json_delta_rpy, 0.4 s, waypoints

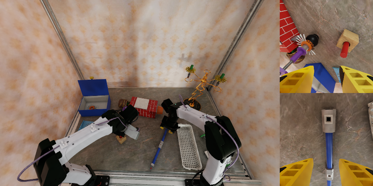R 300 -132 66, -1 12 -99, -45 -89 -10, 40. L 254 138 166, 40 5 -92, -84 41 -34, 39. Camera -86 24 823, 69 3 -72, 4 -100 -1

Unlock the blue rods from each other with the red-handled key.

{"right": {"position": {"x": 0.0, "y": 0.0, "z": 0.2}, "grip": 0.44}, "left": {"position": {"x": -17.9, "y": 16.0, "z": -19.3}, "rotation": {"roll": 9.5, "pitch": 1.3, "yaw": -13.5}, "grip": 0.43}}
